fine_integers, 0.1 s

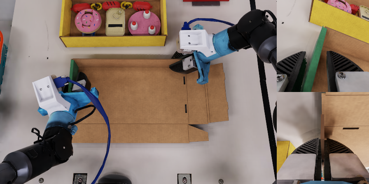R 391 -130 173, -3 62 -79, -100 0 3, 2. L 339 156 190, 84 2 -54, 21 -93 30, 32. Camera 122 -29 834, 27 1 -96, 0 -100 -1
39131,-12982,17349,-18397,18555,6684,248,33852,15562,19000,25800,4961,14063,3196

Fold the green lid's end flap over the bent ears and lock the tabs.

39128,-13078,16776,-18338,18608,6657,0,33949,15759,19076,25714,5122,14118,3216
